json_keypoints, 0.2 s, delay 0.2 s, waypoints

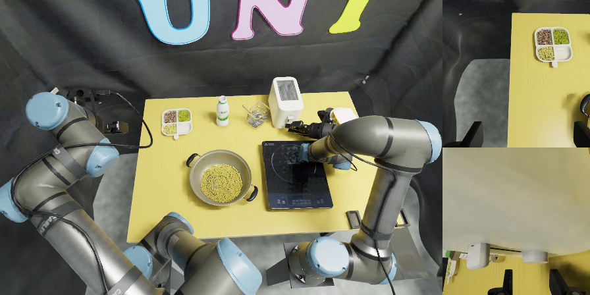R 612 -338 56, 50 71 -49, 1 -57 -82, 40. L 376 372 414, 47 -1 -88, 2 -100 2, 88. Camera -107 42 1086, 52 -3 -86, -5 -100 0
{"right": {"points": [551.1, -423.2, 114.1, 611.4, -320.7, 80.2, 611.8, -354.8, 30.9]}, "left": {"points": [320.1, 372.8, 520.4, 377.1, 317.8, 415.4, 374.9, 425.3, 413.0]}}

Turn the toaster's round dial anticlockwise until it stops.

{"right": {"points": [557.6, -424.1, 111.9, 617.3, -321.0, 78.4, 618.1, -355.3, 28.7]}}
